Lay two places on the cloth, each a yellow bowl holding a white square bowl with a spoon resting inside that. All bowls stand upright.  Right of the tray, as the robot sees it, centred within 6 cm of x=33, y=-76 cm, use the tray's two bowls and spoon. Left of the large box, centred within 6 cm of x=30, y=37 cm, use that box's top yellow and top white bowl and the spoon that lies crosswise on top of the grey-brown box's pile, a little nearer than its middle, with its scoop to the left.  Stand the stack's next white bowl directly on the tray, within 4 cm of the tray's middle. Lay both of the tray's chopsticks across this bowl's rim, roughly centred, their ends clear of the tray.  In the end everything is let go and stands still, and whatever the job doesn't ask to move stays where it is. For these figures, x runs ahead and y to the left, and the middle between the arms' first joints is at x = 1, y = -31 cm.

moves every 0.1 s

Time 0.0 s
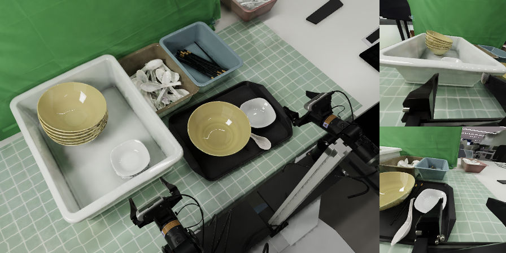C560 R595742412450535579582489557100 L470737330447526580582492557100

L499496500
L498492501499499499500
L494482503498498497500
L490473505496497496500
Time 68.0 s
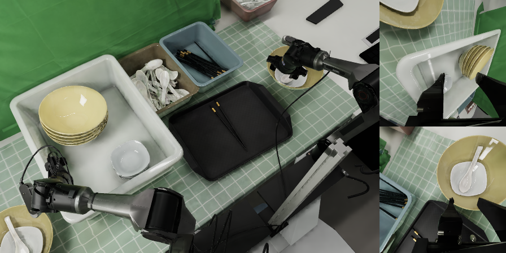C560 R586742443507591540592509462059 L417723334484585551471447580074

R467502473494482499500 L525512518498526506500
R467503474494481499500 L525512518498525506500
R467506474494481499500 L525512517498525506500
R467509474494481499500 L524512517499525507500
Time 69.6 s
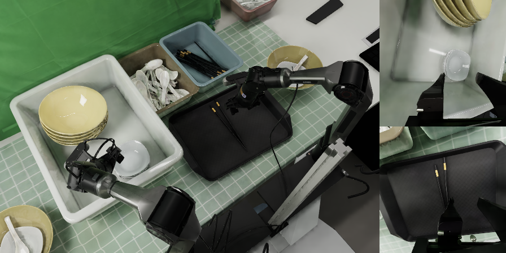C560 R547753409494599516593500537059 L443739349508587549565458563074

R487505491498494498500 L506518506501506501500
R488504492498495498500 L505519506501505501500
R488505492498495498500 L505520506501505500500
R489504493498495499500 L505519505500505500500
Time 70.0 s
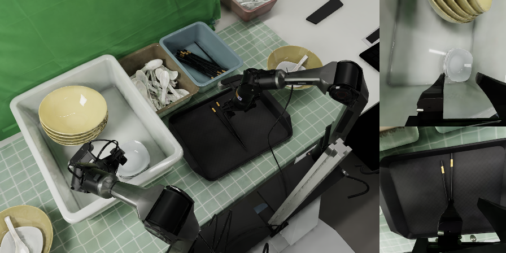C560 R545754407495599514591499542059 L444742350509587549569459559074

R490504494498495499500 L505517505500504500500
R491503495499496499500 L505515504500503500500
R491503495499496499500 L504514504500503500500
R491503495499496499500 L504515504500504499500
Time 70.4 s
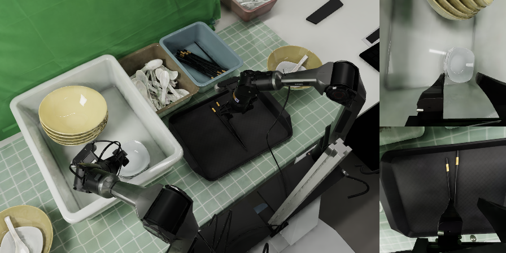C560 R542755405495599513589499545059 L445745350509587549572460557074

R492503496499497499500 L505515504500503499500
R494502497 L504513503
R496502498 L504510503
R497502499 L503508503
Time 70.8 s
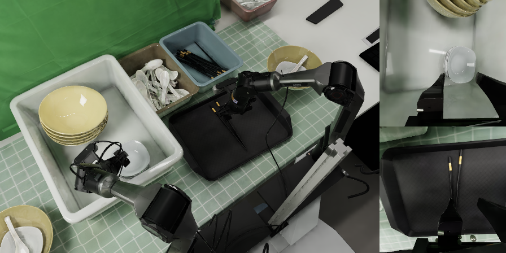C560 R542755405495599512589498547059 L445746351510587549573460556074

R497502499 L503508502
R497501499 L503508502
R497502499 L503508502
R498501500 L502507502
L501504501
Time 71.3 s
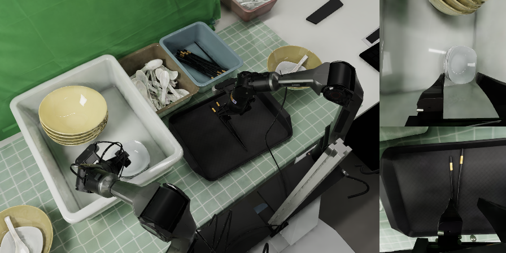C560 R541756404496599512588498547059 L446748351511587549573459556074

hold
hold
hold
R500502500499500499482 L499502500500501499460
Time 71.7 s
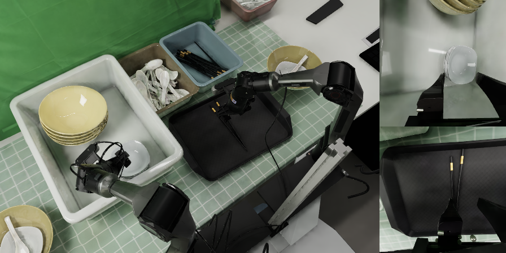C560 R541756404496599512588498547054 L446748351511587549573459555067

R499505500499500499482 L498503501501501498460
R498510499498499499491 L494507501501501495460
R497515499497499499500 L490509502501501493473
R496520500496499498500 L487511503502501492486
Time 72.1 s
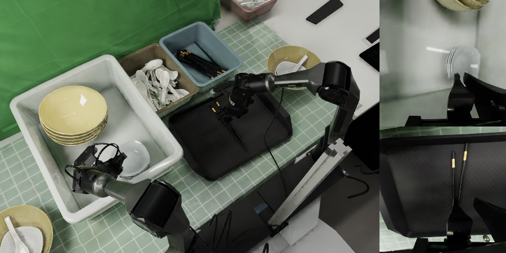C560 R541759403499600509587497549041 L444752352517586549571455555016

R495523501495500498500 L487511503502502491500
R494521503496500500500 L490510504502502493500
R494518504497500501500 L492508505502502494500
R494515504 L496506505502501497500
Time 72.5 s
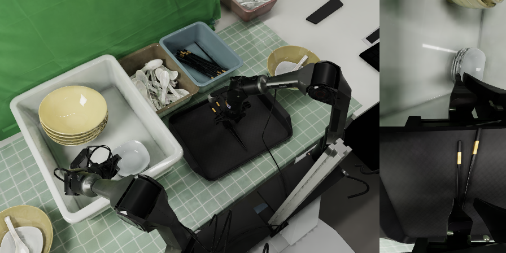C560 R540766403502600503587496550041 L441757353524583550568449553014

R496513504 L498504505
R496510504 L499501504
R498509503 L498500503
R500508503 L498500502
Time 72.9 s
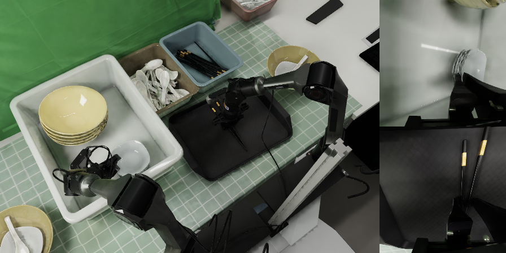C560 R539769403501600503587498550041 L441758354525583550567448553014

R501507502 L499499501
R502505502 L499499501
R502504502 L499498501
R502504502500501500460 L499498501500501500487
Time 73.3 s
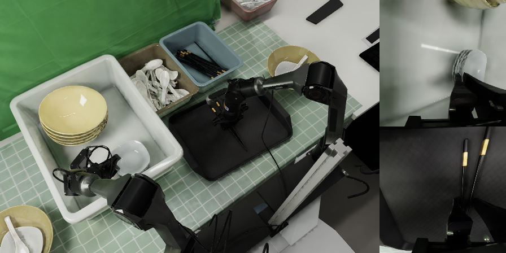C560 R539769403501600503587498550033 L441758354525583551567448553009

R502504502500501500460 L499499501500501500487
R502503502500501500474
R503503502500501500490
R503503502500501500490
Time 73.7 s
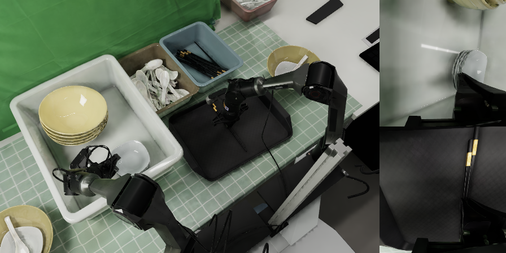C560 R538770403500600503587498550011 L441758355525583551567448552004

R503503502500501500490
R502503501
R502503501
R502499501 L501497499
R502495501 L501494499
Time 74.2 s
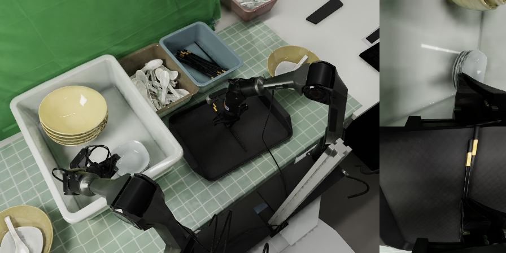C560 R539770403500600503587499549010 L441758354525583550567448552004

R502485501 L501486499
R502474501 L500477500
R501464501 L500468500501498501498
R498458501 L500462500
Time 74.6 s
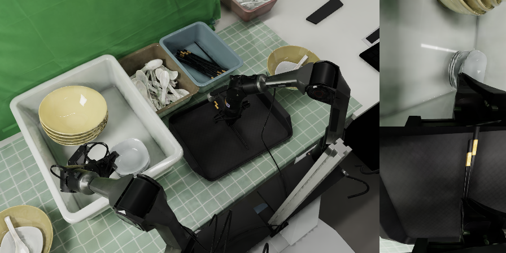C560 R540764404501600503587498548010 L441752355525583550568448552004

R497464501 L500468499
R498471500 L501475499
R498481499 L501484499
R498486499 L500490499
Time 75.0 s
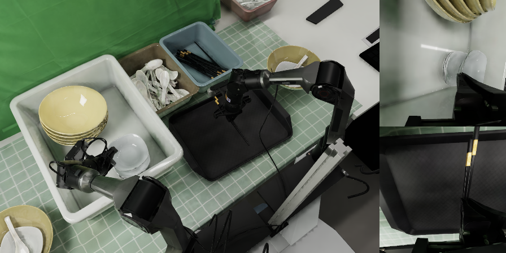C560 R539759404501600503587497548010 L441746355525583550568448552004

R497488500 L500493500
R497489500 L500494500
R497489500 L500494500
R497489500 L499494499
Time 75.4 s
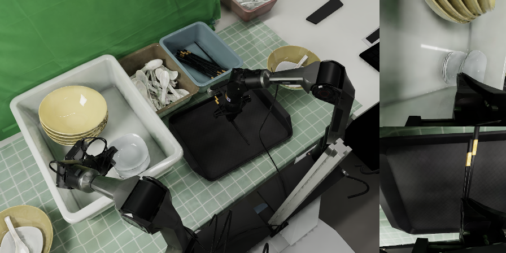C560 R539758404501600503587498549010 L441745355525583550568448552004

R497491499 L499495500
R498495499 L500497500
R499498499
hold
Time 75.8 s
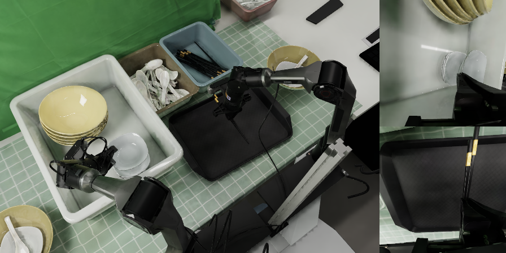C560 R539756404500600503587498549010 L441745355524583551568448552004

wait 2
R504499498500501500490 L502497501500499501498
R509498498500502500490 L504494502
R520497496500506500490 L508486504501500503498
R531498494500509499490 L512481506501500504498
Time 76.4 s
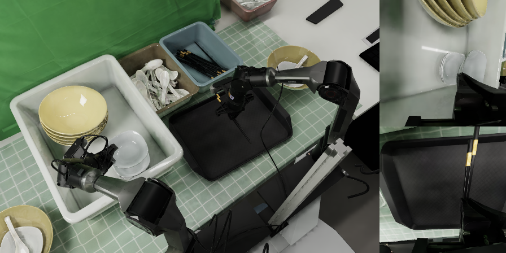C560 R542754403499600504588499547010 L442741355522583552568449552004

R539498493500513499490 L518475509502500505498
R542497494500515499490 L521471511502500506498
R544497495500516499490 L523470511503500506498
R544497496501516500490 L523470512503500506498
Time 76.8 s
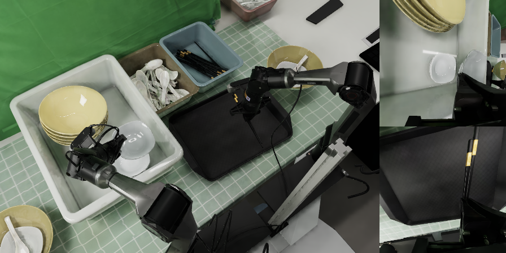C560 R553752400501600503593499536010 L447732358517582554572452551004

R545497496501516499490 L524472513503501505498
R545497496501517499490 L525473515503502504498
R543497497501516499490 L528477516502504503498
R542497497501516498490 L530480518502506502498
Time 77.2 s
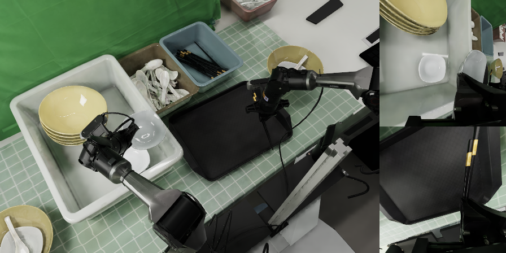C560 R567749398499600503599501517010 L457722364515581557576454547004

R534499498500513498490 L533487519501507501498
R526501499500510497490 L535491520500509500498
R516503500500506497490 L536496520499510499498
R510504501500503498490 L536499520499510499498
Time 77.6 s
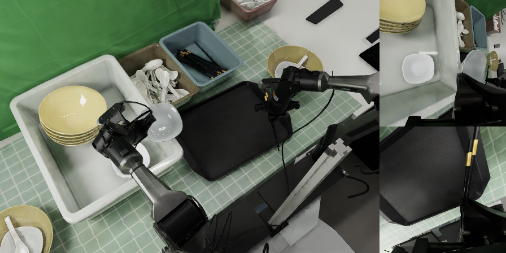C560 R573747397499600503600500508010 L468719369521581555579453539004

R508504501501502498490 L536504520498510498498
R507504502 L535508521497510498498
R506504502 L534513522496510497498
R505504502 L534516522495510497498
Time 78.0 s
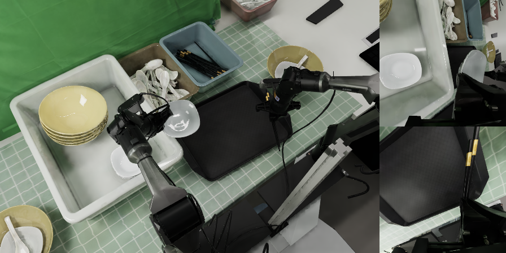C560 R574747397500600503600500507010 L481720374530582549582452530004

R504503502 L533518523495510498498
R502502501 L533518523495510498498
R501502501 L533519523495509499498
L533519523495509499498
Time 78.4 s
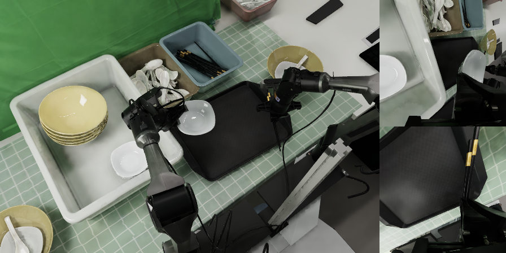C560 R575748397501600504600499506010 L494725380539584538584451522004

L533519523495508499498
L533519523496507500498
L532520522497506500498
L532522523499505501498
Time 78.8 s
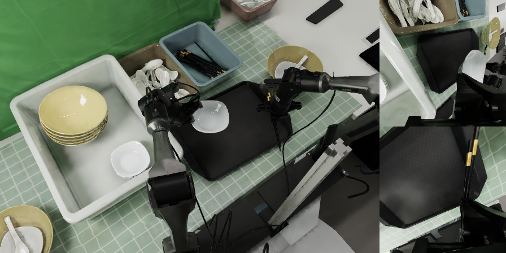C560 R576748397501600504600499506010 L505730386544585529585450517004

L530525522500504501498
L529528522501503501498
L527531521
L526533520501502501498
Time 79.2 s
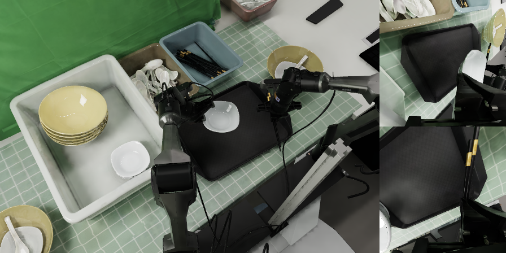C560 R576748397501600504600498506010 L515738392544586527586451513004

L526536519
L526538517500501501498
L525538515500501501498
L525538514
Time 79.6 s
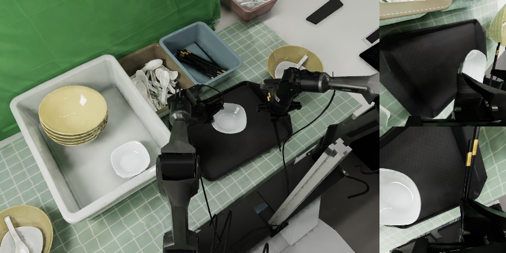C560 R576748397501600504600498506010 L523749397544586526587452511004

L521535512500501500498
L517532510
L510527506
L506524504
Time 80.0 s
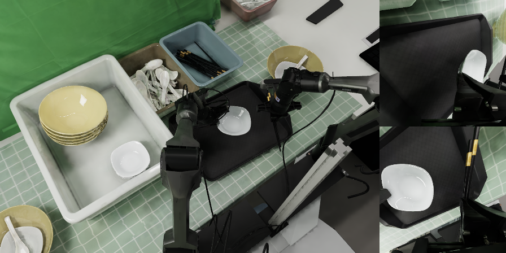C560 R576748397501600504600498506010 L527757399544586526587452511004

L504522502
L503520501
L502517501
L502514500
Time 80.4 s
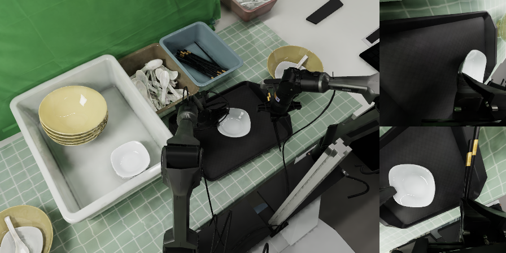C560 R576748397501600504600498506010 L528761400544586526587452511004

L502511500
L502509500
L502508500500501501520
L502508500500501501520
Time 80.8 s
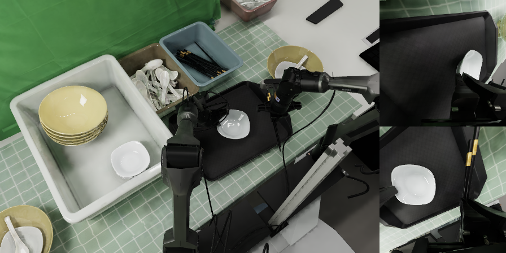C560 R576748397501600504600498506010 L528761400544586526587452511015

L502508500500501501512
L501507500
L500506499
L500504498
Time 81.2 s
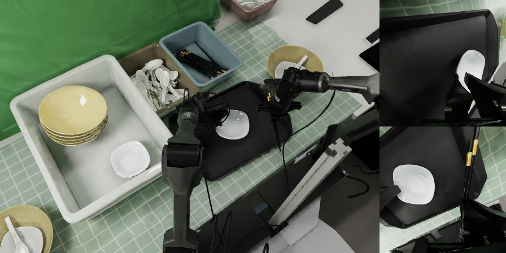C560 R576748397501600504600498506010 L528763400544586526587452510022

L500502499
hold
L499497499
L497493498
L494484494
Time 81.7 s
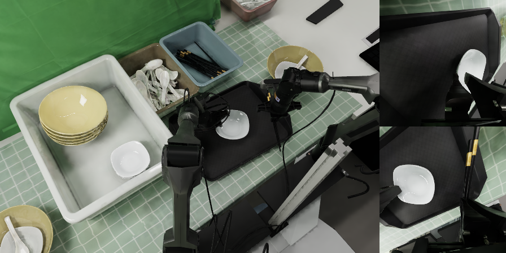C560 R576748397501600504600498506010 L528763400544586526587452510022

L491475491
R496500500 L489467485500499500528
R493500501 L487463479499499500528
R483500502 L488464472499499500515
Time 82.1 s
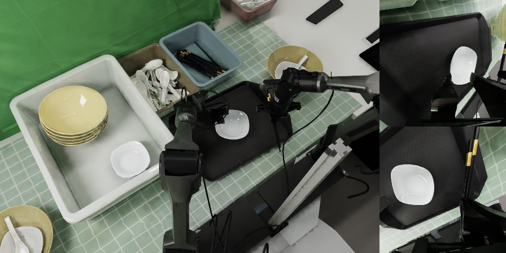C560 R575749397503600503600497506010 L526753396544586527587452509049

R473498503 L489465468
R463497504501501503490 L491466467
R457498504501501503490 L491467466
R454498504502502504490 L491469465
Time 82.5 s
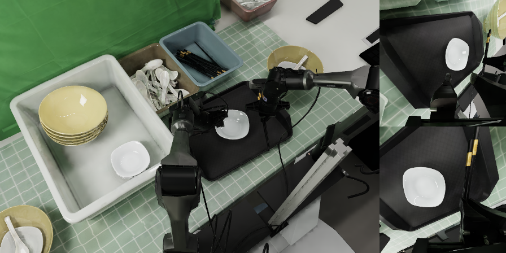C560 R567750398503600503600496505010 L524744387545585527587452509050

R453498504502502504490 L491471464
R467497503501502503490 L493480475
R470497503501502503490 L493485475499500501500
R471497502501502503490 L492488474
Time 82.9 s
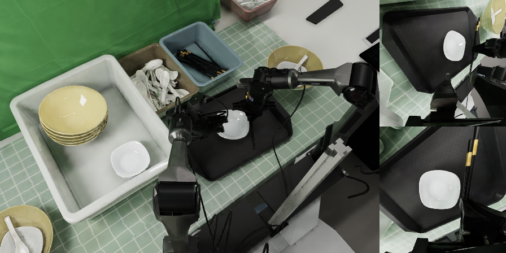C560 R554750399502600504600498502010 L523736377545585526587452509050

R470497502501502503490 L492489473
R479497501 L494492481
R482497500 L494494484
R483497500501501502490 L494495485
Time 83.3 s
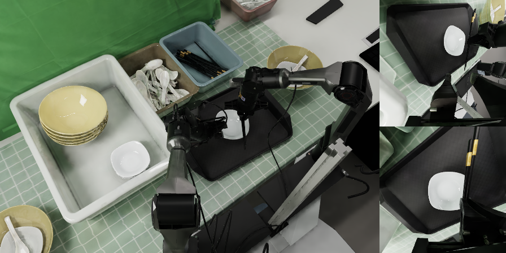C560 R548751400501600504600499500010 L522734371545586526587452509050

R483496500 L494495484
R484496500 L495496485
R486496500501501501490 L495496487
R489497500 L495497489
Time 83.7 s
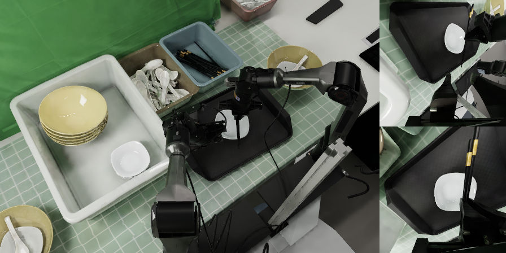C560 R544751401500600505600501498010 L521733368545585527587452509050

R491497499 L495496489
R491496499 L495497489
R491496499500500501490 L496497490
R494496499 L496497492
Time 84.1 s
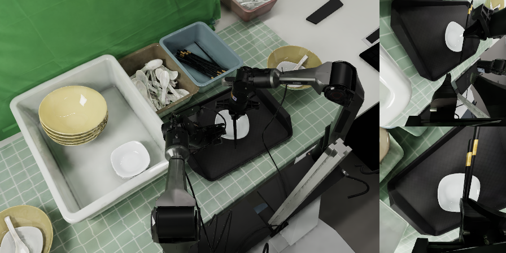C560 R541751401500600505600501498010 L521733366545585527587452509050

R496496498 L496497494
R497496498 L496498496
R497496498 L497498496
R497496498 L497498496
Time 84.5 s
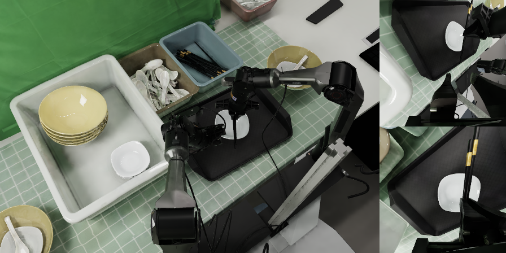C560 R541751401499600505600501498010 L520733365544586527587452509050

R497496498 L497499497
R498497498 L498499498
R499498498
R499498499
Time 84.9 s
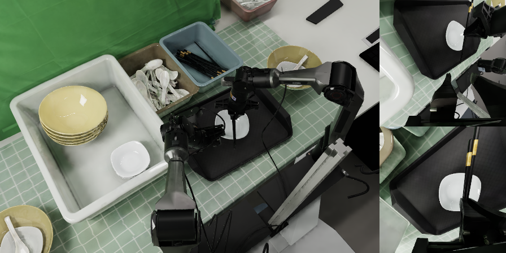C560 R541750401499600505600501498010 L520732364544586526587452509050

R500499499
hold
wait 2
R500504500500501499490
R500508499
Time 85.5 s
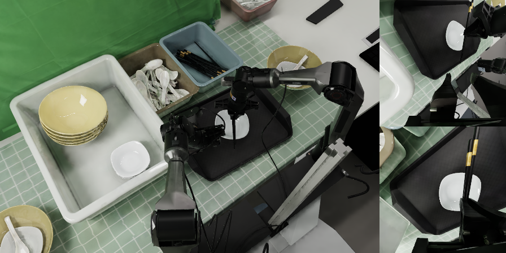C560 R540750400499600505600501497010 L520732364544586526587452509050

R500515499499502498490
R500521500499502497490
R501524500499502497490
R500523500
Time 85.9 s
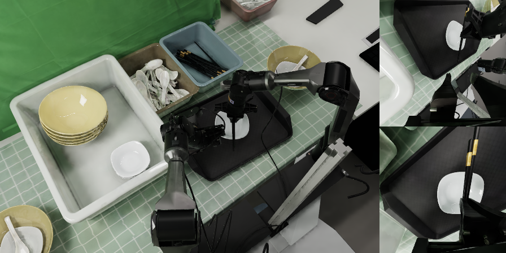C560 R541755400503600504600497495010 L520732364544586526587452509050

R500520500
R500518501
R499514501
R499511501
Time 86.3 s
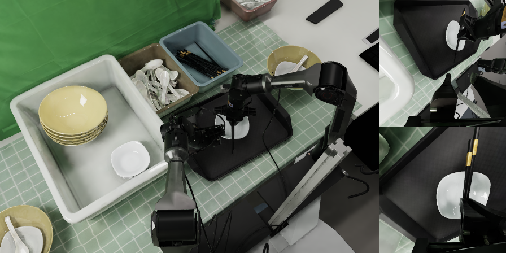C560 R541760400503600503600497495010 L520732364544586526587452509050

R500508501
R500506501
R501505501500499500516
R501505501500499500516
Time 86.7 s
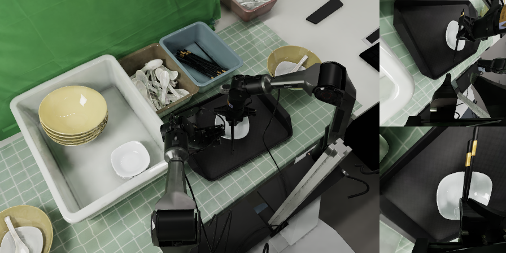C560 R541760400503600503600497495019 L520732364544586526587452509050

R500504501500499500512
R500504500
R500502500
hold
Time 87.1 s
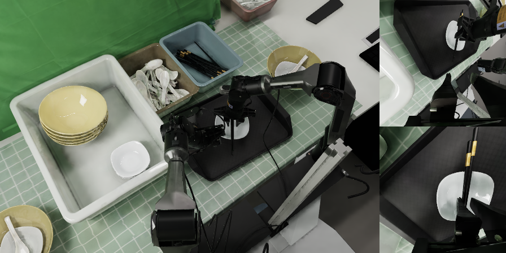C560 R541761400503600503600497495025 L520732364544586526587452509050

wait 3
R501496500
R501493500
R502483501
R502473502501500502500
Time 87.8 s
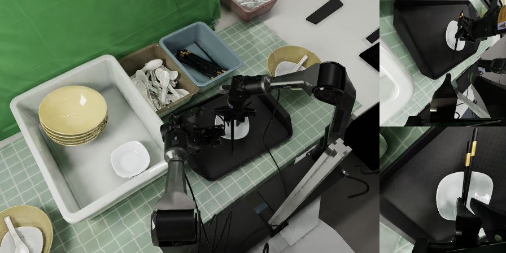C560 R541760400503600503600497496025 L520732364544586526587452509050

R506462505502500504524
R510457509503501506524
R515456513504501507512
R519457516504501508500
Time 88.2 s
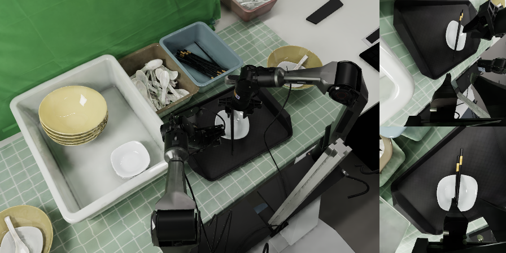C560 R543750402497600506600503496049 L520732364544586526587452509050

R521463515504500508500
R522468514504500507500
R517477510503500505500
R513483506502500503500
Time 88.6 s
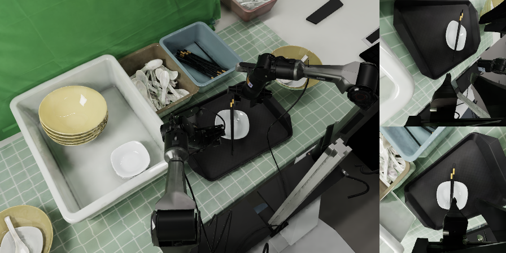C560 R548738407487598511599514497049 L520732364544586526587452509050

R508490503
R506494501
R505496500
R504496500
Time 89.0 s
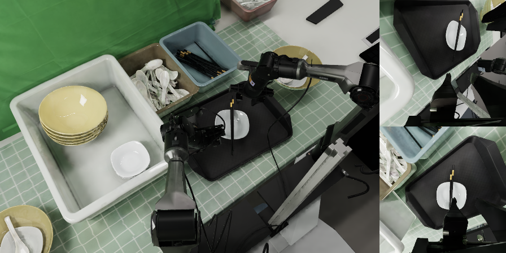C560 R549737407486598512599514497049 L520732364544586526587452509050

R504496500
R503497499
R502498499
hold
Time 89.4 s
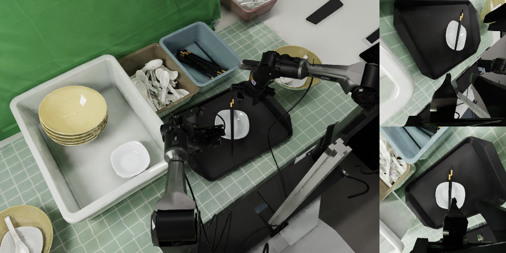C560 R550737407487598512599514497049 L520732364544586526587452509050

hold
hold
hold
hold
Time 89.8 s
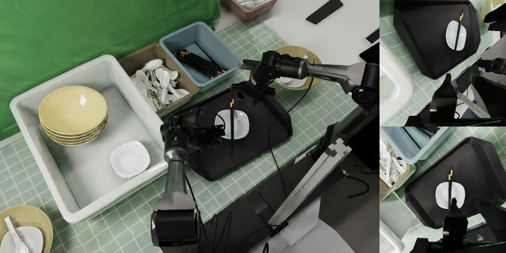C560 R550737407487598512599514497049 L520732364544586526587452509050

hold
hold
hold
hold
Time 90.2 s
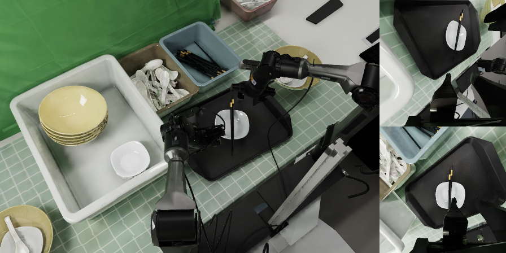C560 R550736407487598512599514497049 L520732364544586526587452509050

hold
hold
hold
hold
